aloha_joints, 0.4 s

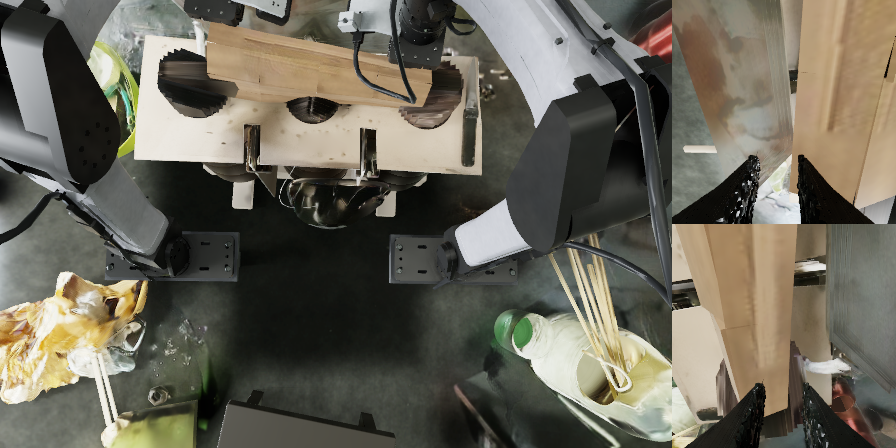R joints 19 97 76 -67 3 -63, 297 -135 562, 5 -3 -100, 99 -16 6, 25. L joints -17 106 88 -65 -1 81, 355 125 561, 10 -2 -100, -98 15 -10, 25. Camera -9 -17 1144, 9 -3 -100, 1 -100 3
[-0.298, 1.856, 1.533, -1.143, -0.012, 1.421, 0.27, 0.333, 1.687, 1.329, -1.167, 0.047, -1.094, 0.27]

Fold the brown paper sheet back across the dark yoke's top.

[-0.322, 1.757, 1.690, -1.434, -0.020, 1.392, 0.43, 0.365, 1.585, 1.501, -1.433, 0.047, -1.059, 0.43]
